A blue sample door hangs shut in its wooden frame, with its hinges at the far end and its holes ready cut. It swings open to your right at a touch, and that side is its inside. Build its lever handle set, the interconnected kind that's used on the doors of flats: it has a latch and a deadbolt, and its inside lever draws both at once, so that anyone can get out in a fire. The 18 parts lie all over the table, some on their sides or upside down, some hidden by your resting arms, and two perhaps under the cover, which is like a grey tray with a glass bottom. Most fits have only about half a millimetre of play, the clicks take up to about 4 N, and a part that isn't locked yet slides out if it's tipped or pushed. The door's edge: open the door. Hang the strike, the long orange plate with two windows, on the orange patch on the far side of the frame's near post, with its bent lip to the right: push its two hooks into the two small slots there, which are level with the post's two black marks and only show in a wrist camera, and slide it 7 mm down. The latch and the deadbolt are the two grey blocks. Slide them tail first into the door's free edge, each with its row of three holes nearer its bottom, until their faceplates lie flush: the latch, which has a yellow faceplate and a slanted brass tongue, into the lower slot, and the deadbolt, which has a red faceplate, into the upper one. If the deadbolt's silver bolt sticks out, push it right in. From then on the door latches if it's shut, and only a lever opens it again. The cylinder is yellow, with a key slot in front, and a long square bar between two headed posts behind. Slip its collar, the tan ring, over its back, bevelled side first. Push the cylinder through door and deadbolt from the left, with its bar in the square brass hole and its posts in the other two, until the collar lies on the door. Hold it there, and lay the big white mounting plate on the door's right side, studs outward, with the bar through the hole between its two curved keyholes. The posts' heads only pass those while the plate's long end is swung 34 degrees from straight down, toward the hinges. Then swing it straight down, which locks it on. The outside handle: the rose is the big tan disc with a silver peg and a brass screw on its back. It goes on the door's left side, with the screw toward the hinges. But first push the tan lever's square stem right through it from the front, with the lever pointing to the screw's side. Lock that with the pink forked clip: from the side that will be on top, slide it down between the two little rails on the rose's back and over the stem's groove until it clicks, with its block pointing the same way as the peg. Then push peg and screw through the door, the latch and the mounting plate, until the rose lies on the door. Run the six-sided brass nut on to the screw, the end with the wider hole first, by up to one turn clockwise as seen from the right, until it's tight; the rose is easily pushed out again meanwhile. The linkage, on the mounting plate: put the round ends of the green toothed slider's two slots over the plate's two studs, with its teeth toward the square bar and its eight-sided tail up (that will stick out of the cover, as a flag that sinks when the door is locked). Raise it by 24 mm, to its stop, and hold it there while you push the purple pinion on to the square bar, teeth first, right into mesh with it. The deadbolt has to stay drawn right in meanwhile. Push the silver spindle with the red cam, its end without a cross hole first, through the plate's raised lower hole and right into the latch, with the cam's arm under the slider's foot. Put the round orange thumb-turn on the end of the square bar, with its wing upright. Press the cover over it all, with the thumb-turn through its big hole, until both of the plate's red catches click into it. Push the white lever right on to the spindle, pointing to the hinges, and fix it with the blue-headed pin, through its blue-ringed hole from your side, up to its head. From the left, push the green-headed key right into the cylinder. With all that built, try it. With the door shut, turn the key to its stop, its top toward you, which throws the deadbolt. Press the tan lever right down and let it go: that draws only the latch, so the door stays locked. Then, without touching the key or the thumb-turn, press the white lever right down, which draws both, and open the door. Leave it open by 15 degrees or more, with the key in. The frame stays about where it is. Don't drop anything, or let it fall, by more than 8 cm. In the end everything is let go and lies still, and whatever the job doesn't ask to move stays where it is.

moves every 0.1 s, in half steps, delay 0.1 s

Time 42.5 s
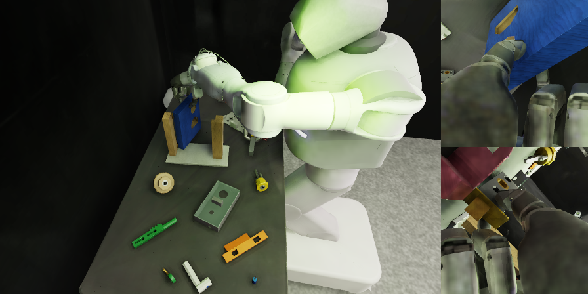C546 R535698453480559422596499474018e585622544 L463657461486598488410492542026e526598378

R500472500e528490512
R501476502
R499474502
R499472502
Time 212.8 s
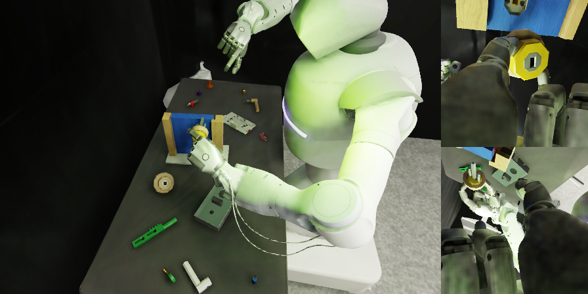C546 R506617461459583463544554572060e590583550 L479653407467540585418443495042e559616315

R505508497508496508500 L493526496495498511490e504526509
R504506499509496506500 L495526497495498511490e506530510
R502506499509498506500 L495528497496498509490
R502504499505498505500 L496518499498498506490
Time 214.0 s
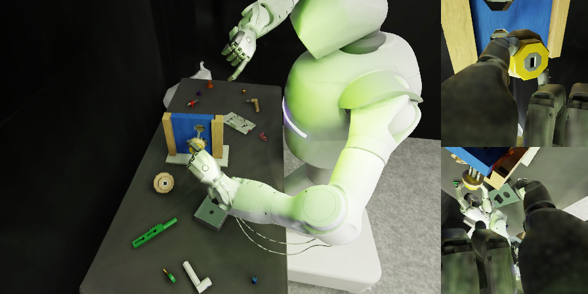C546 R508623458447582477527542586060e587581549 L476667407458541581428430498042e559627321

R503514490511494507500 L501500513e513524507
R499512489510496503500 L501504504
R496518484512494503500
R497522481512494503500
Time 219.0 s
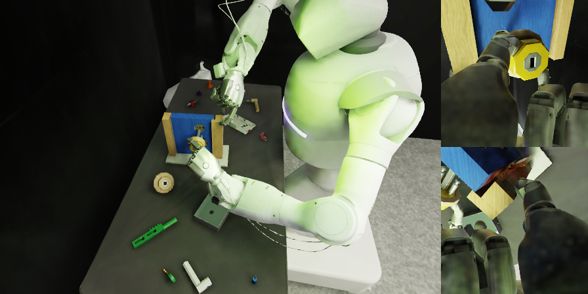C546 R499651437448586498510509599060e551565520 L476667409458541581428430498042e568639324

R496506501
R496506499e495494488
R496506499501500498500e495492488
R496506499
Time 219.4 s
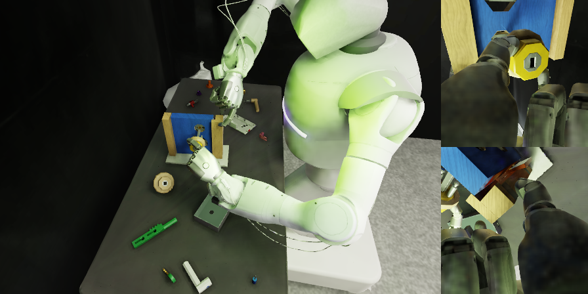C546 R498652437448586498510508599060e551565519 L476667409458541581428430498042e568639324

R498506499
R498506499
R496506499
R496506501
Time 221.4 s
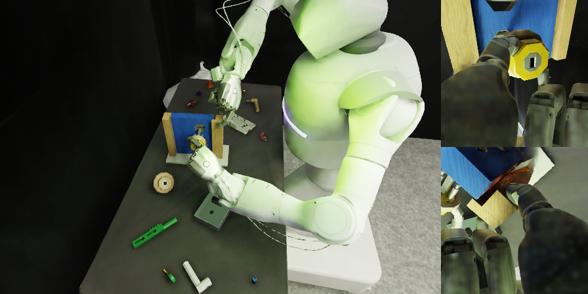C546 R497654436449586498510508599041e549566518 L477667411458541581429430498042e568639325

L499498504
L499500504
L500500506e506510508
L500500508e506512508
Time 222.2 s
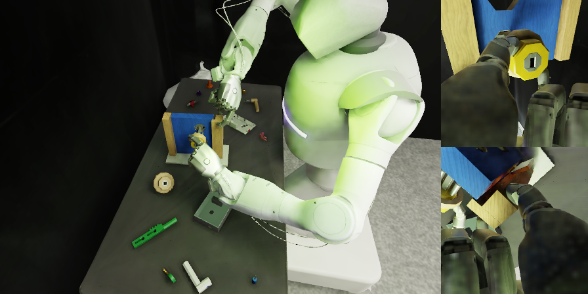C546 R497654436449586498510508599041e549566518 L477666413458540581429430498042e568641326

hold
hold
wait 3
L500500506
L499500512
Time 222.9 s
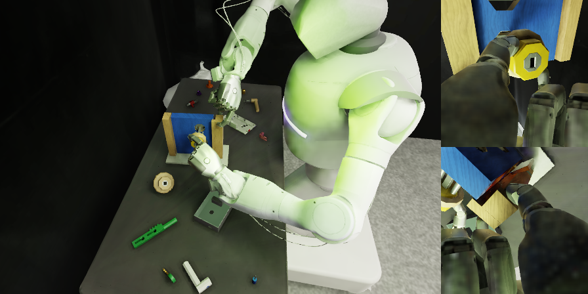C546 R497654436449586498510508599041e549566518 L477666414457541581429430498042e568642327

L500500515
L501500513
L500500508
L500500508
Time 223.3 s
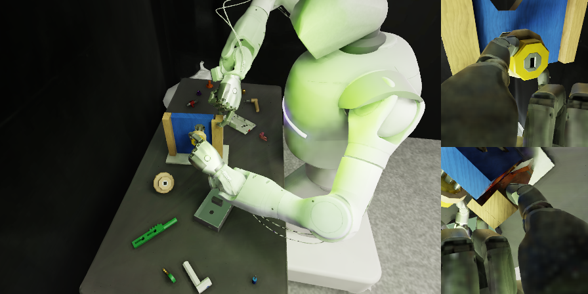C546 R497654436449586498510508599041e549566518 L477666416457540581429430498042e568642328

L500500508
L500500508
L500500508
L500500506e506510508
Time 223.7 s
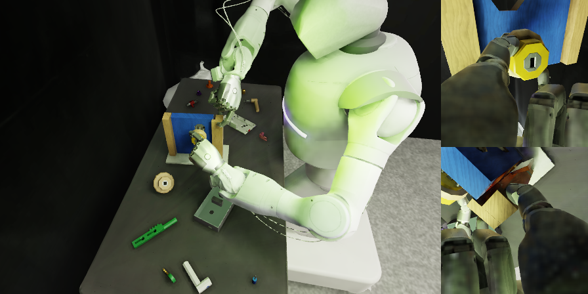C546 R497654436449586498510508599041e549566518 L477666418457540581429430498042e567643329

L500500506e506512508
L500502506
L498500506
L500500506
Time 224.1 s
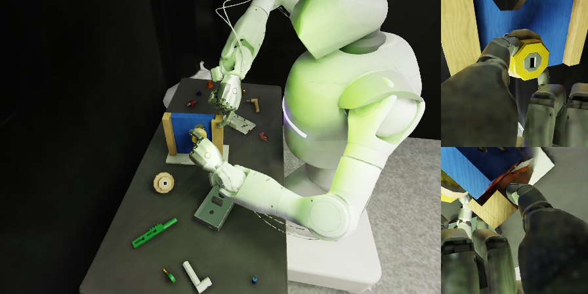C546 R497654436449586498510508599041e549566518 L477666419458540581429430498042e568644330

L500500506
hold
L499500504
L500500506
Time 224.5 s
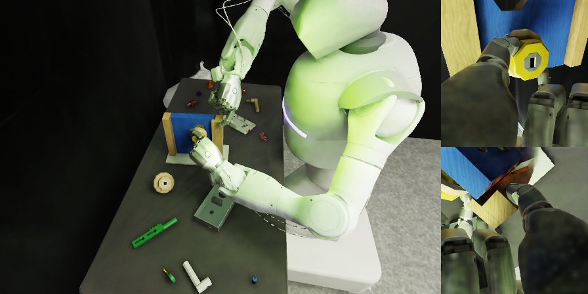C546 R497654436449586498510508599041e549566518 L477666421458540581429430498042e568645330

L500500506
hold
hold
hold
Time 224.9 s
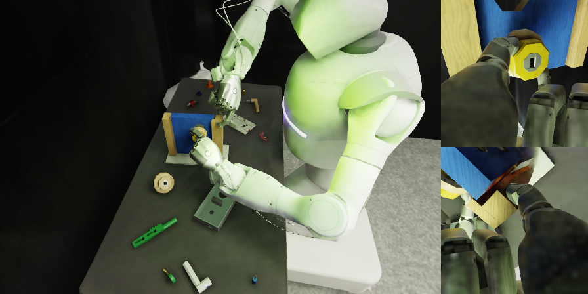C546 R497654436449586498510508599041e549566518 L477666422458540581429430498042e567645331

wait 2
L500500506
L499500510
L499500512
L499500510
L500500508
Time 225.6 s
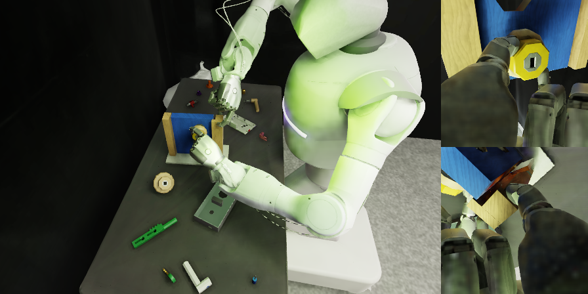C546 R497654436449586498510508599041e549566518 L477666424458541581429430498042e567645332

L500500506
L500500506
L500500506
L500500508
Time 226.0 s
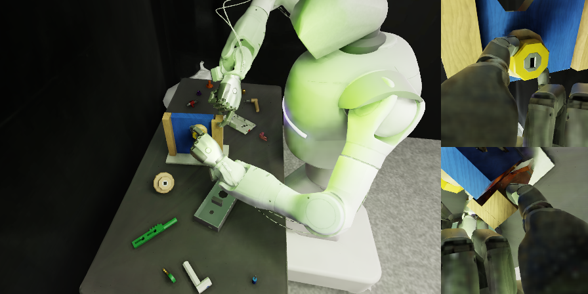C546 R497654436449586498510508599041e549566518 L478666425458540581429430498042e567646333

L500500508
L500500506
hold
L501500504
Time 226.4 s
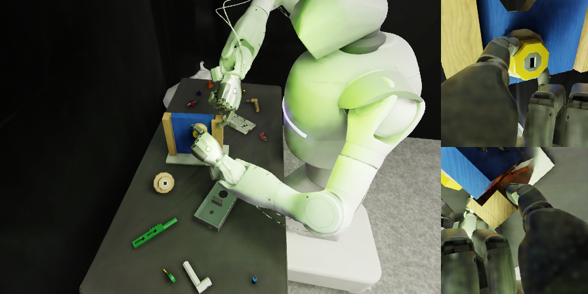C546 R497654436449586498510508599041e549566518 L478666427458540581429430498042e566646334

L500500506
L500500506
L500500506
L500500506
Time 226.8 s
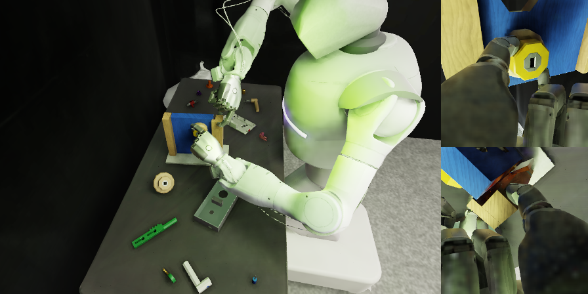C546 R497654436449586498510508599041e549566518 L478666428458540581429430498042e566647334

L500500506
L499500504
hold
hold
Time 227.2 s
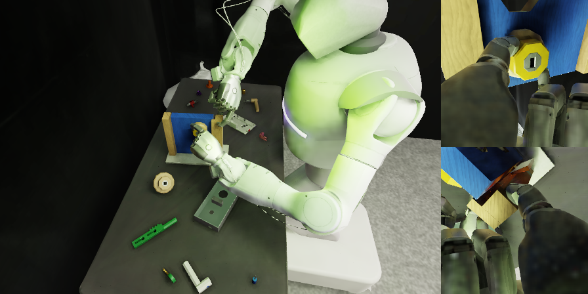C546 R496654437449586498511508599041e549566518 L478666428457541581429429498042e566647335

hold
L500500500
L501500496
L502500494
L500500494
L500500494
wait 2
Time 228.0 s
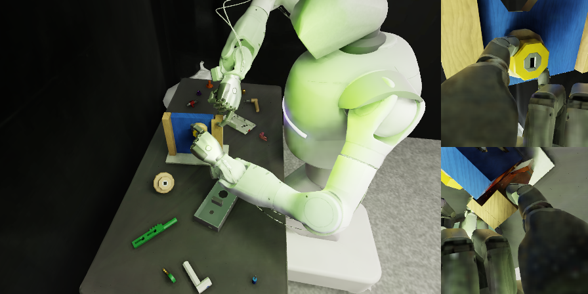C546 R496654437449586498511508599041e549566518 L478666427458541581429430498042e566647334

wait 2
L499500502501500502490
L499498504
L500498506
L500500508
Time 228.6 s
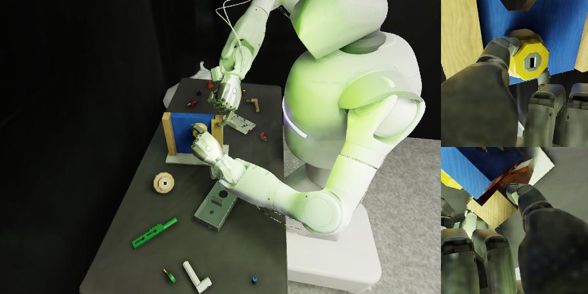C546 R496654437449586498511508599041e549566518 L478666428457540581430429498042e566647334

L500500508
L501500504
hold
hold
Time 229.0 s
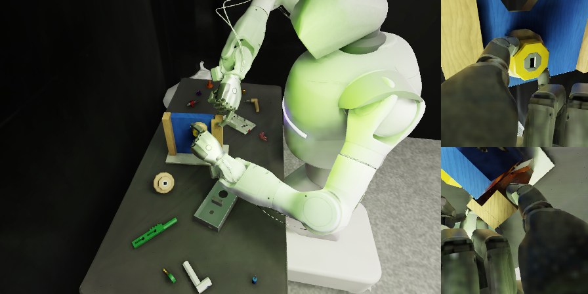C546 R496654437449586498511508599041e549566518 L478666428457540581430429498042e566647335

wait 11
L500500500
L499500498
L499500496
L500500494498502499490
L500498494
hold
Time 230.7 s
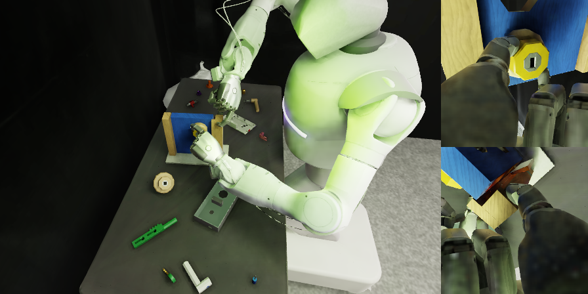C546 R496654437449586498511508599041e549566518 L478666427458540581430429498042e566647334

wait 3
L499500502
L497500503
L498500506
L500500508
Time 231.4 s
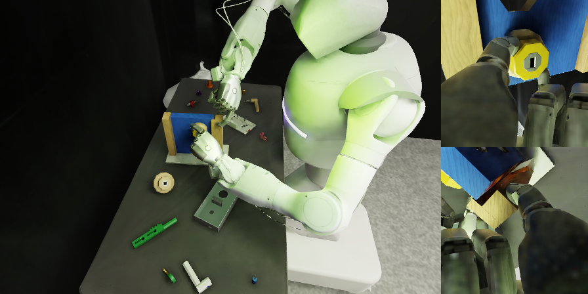C546 R496654437449586498511508599041e549566518 L477666428458540581430429499042e566646334

L500500508
L499500504
hold
hold
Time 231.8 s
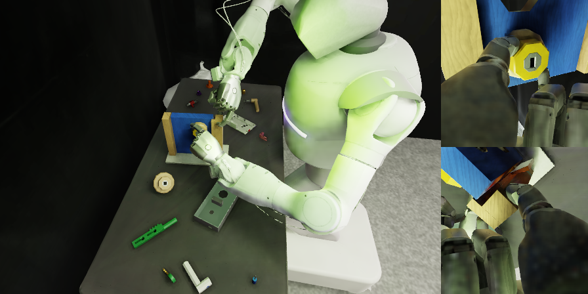C546 R496654437449586498511508599041e549566518 L477666428458540581430429499042e566647335

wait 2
L500500500
L499500496
L500500494502498501490
L500500494
L500500494
hold
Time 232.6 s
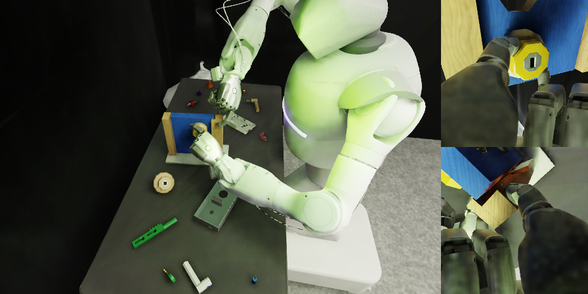C546 R496654437449586498511508599041e549566518 L477666428457540581430429498042e566647334

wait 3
L501500502
L503500505500502500490
L502500507
L500500508
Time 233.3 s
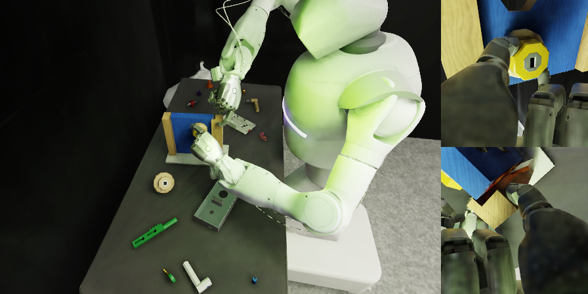C546 R496654437449586498511508599041e549566518 L478666428458540581430429498042e566647334

L500500508
L500500506
hold
hold
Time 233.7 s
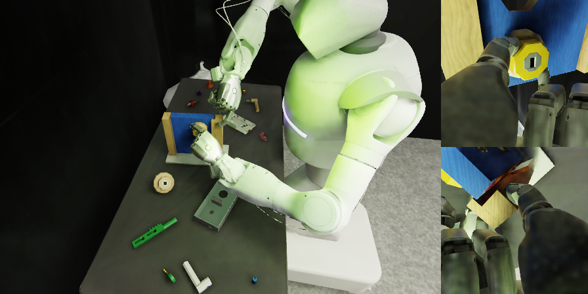C546 R496654437449586498511508599041e549566518 L477666428458540581430429498042e566647335

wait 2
L502500501
L501500496
L500500494
L500500494
L499500496
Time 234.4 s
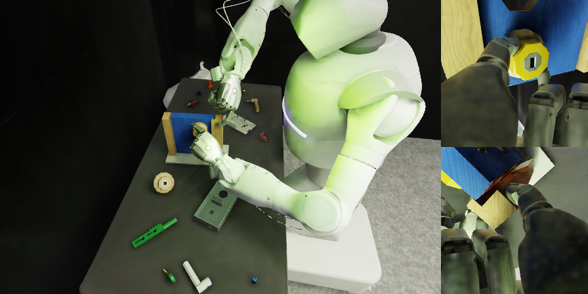C546 R496654437449586498511508599041e549566518 L478666428458540582430429498042e566647335

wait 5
L499498502
L499498504
L500498506
L500498508
L500498506
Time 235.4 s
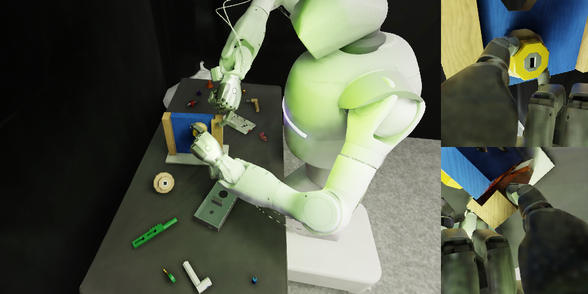C546 R496654437449586498511508599041e549566518 L477666428458540581430429498042e566647334

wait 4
L501500498
L499500496
L500500494
L498500491
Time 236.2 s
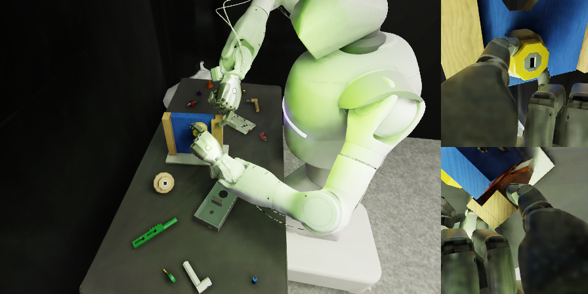C546 R496654437449586498511508599041e549566518 L478666428458540581430429499042e566647335

L500500494
hold
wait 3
L498502499501502498490
L498502501
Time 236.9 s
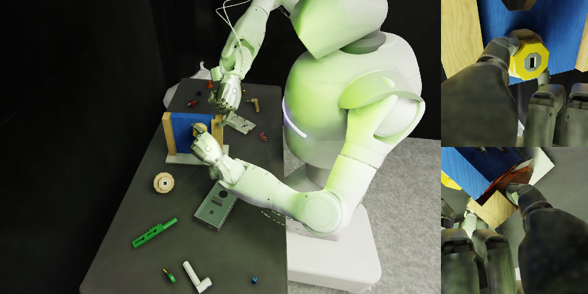C546 R496654437449586498511508599041e549566518 L477666427458540582430429499042e566646334

L499502504
L500502506
L500502508
L500502506
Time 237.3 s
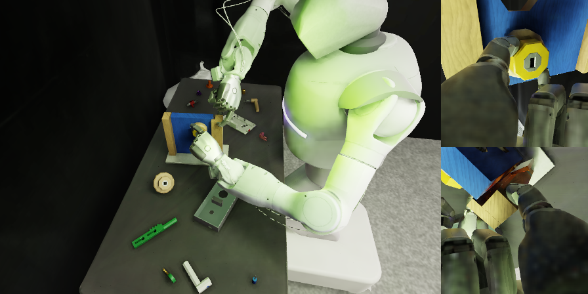C546 R496654437449586498511508599041e549566518 L477666428459540582429429499042e565647335

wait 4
L501500498
L499500496
L500500494
L500500492
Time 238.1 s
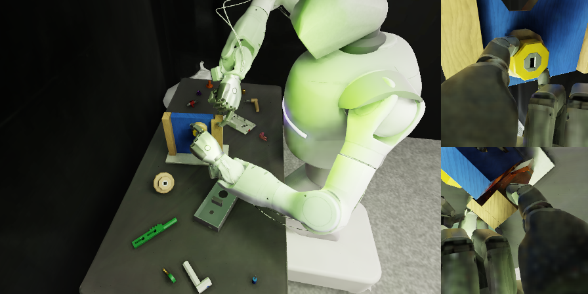C546 R496654437449586498511508599041e549566518 L477666428459540582429429499042e565647335

L502502494
hold
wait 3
L499500502501500502490
L500500506
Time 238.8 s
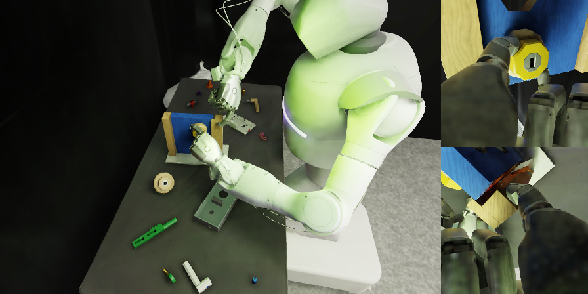C546 R496654437449586498511508599041e549566518 L477666427459540582429429499042e566646334

L500500508
L501500504500500500514
L499500502500500500512
L500500500500500500512
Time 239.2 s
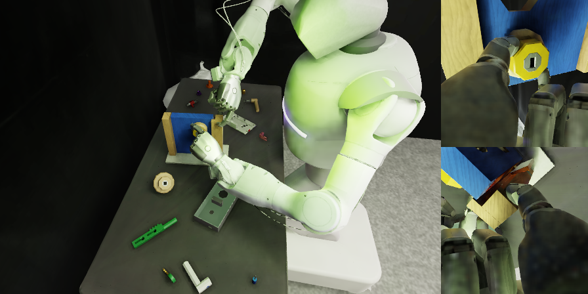C546 R496654437449586498511508599040e549566518 L477666428458539582430429498044e566647335

hold
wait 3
L501500498
L499500496
L499502496498500499460
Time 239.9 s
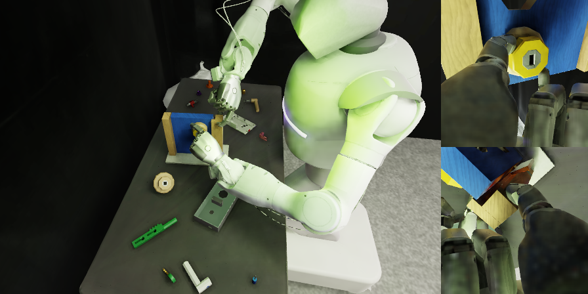C546 R496654437449586498511508599040e549566518 L477666428458539582430429498048e566647335

L501502498498500499460
L500502500500500500461
L500502500500500500461
L500500500500500500461
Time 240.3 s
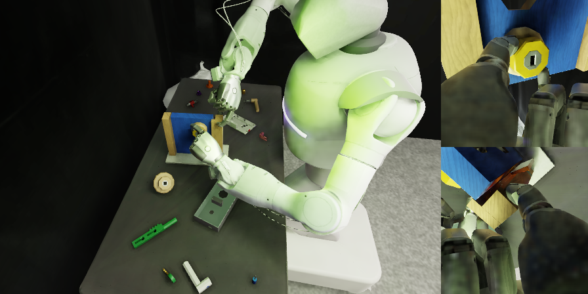C546 R496654437449586498511508599040e549566518 L477666427458539582430428498043e566647335

L499500502
L500502506
L501502504
L499502502
hold
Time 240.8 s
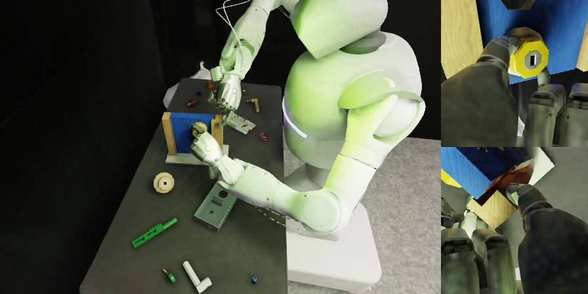C546 R496654437449586498511508599040e549566518 L477666428458539582430428498043e566647335

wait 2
L501500504
L503500505499498498490
L502500507
L502500507498498499490
L503500505
L503500505
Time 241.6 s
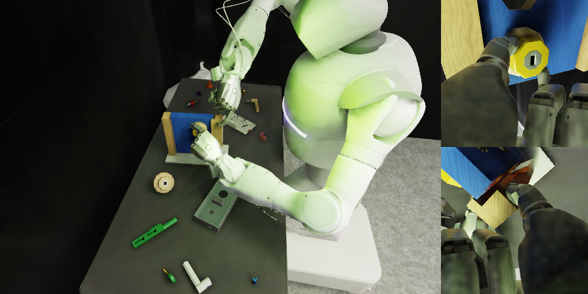C546 R496654437449586499511508599040e549566518 L477666428457540581430429497043e566647335

L501500504
hold
L503500503
L503500503
L501500504
L501500504
L501500502
L501500502
L503500505
L503500505
hold
R500500500500500500520
R500500500500500500520
R501500498500500500518
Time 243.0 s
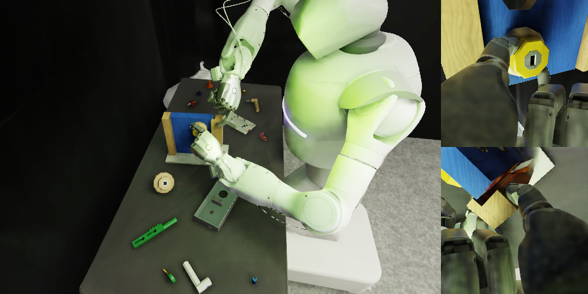C546 R496654437449586498511508599046e549566518 L477666428457540581430429497043e566647335

R498500501500502500505
R497500503
R497500505
R497500503
R501490502
R507480504
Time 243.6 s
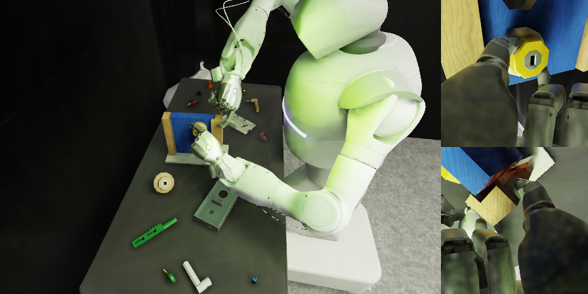C546 R497654436450586498510509599056e549566518 L477666428457540581430429497043e566647335

R509474504
R509474504
R509476504
R509476504
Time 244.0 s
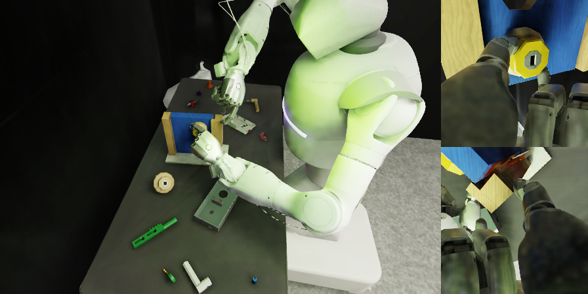C546 R500649436450586497510509599056e552563520 L477666428457540581430429497043e566647335

R505486505
R499496504
R495500503
R495500505
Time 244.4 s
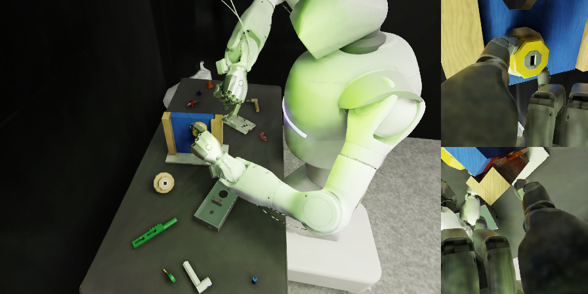C546 R502647436450586497510509599056e554562521 L477666428457540581430429497043e566647335

R497500503
R497500503
R497500503
R497500503
R497500503
R495500505
R495500505
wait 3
R507492504500502500500
R517484505498504499500
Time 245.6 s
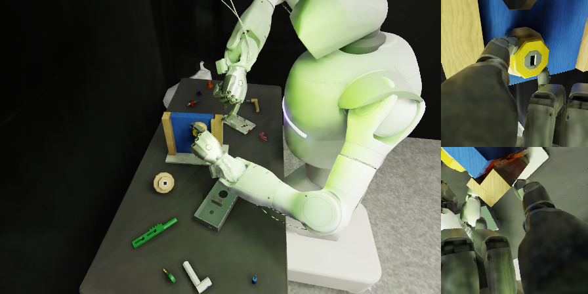C546 R501647437449586498511509599056e554562521 L477666428457540581430429497043e566647335

R515486504
R513502507497510497500
R513516512495514497500
R515520514495514497500
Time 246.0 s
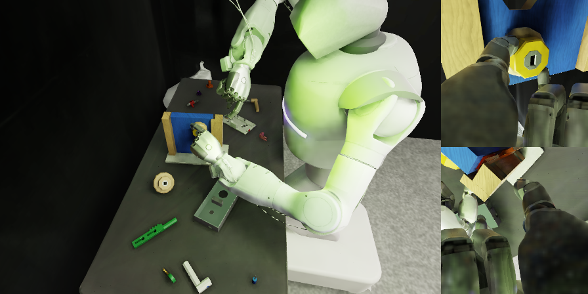C546 R504645438450587499515510598056e556562523 L477666428457540581430429497043e566647335

R515518512495514497500
R515518512495514497500
R515520514495516497500
R515520514493516496500
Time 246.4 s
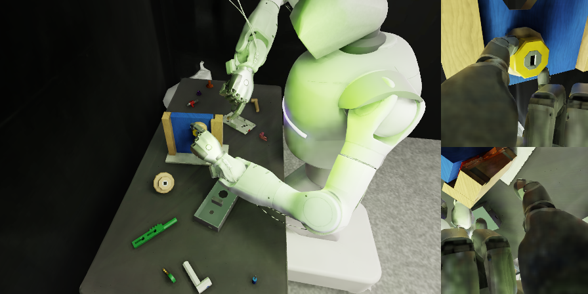C546 R508650441452588501527514595056e558565527 L478666428457540581430429497043e566647335

R515520514493516496500
R510516511497510497500
R510516511495512497500
R511518513493516496500
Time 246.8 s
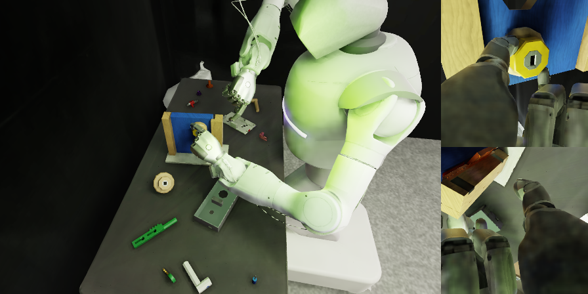C546 R510653443454589501536517592056e559568530 L478666428457540581430429497043e566647335

R512520516491516496500
R510518515491514496500
R510518515491516496500
R510518517491518496500
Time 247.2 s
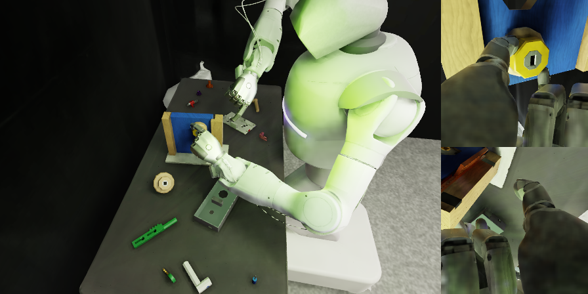C546 R513657446457590501547522585056e561571533 L478666428457540581430429497043e566647335

R510520517491518494500
R507516512493514496500
R507516514491514496500
R508518517489516495500
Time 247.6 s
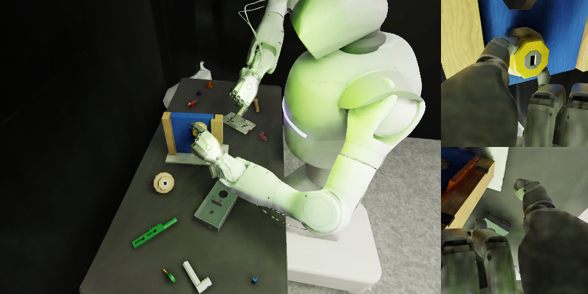C546 R514661449460592500557524579056e563575536 L478666428457540581430429497043e566647335

R509520519489518495500
R507514512493514496500
R505514512491514496500
R506518516489516495500
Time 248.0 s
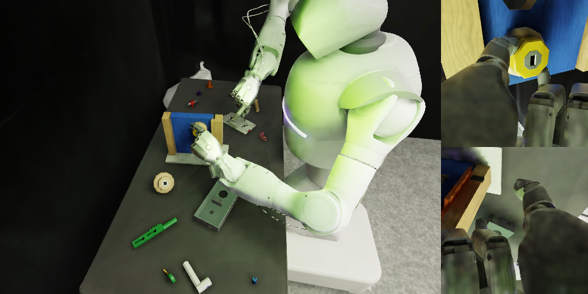C546 R516664453463593498567528569056e566579540 L478666428457540581430429497043e566647335

R507520520489518495500
R505512512493512496500
R505514512491514496500e519526515
R506518516489518495500e524532519
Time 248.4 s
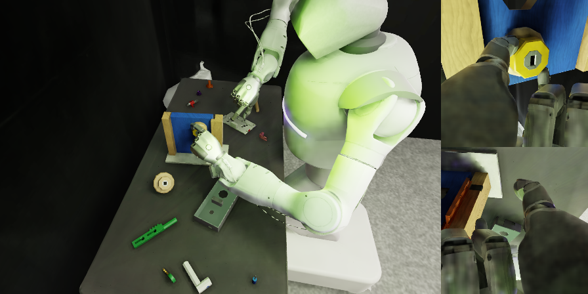C546 R517668456466594495575530559056e569583542 L478666428457540581430429497043e566647335

R507520520487518494500
R505512512492512498500
R505512514493512496500
R506516518489516495500
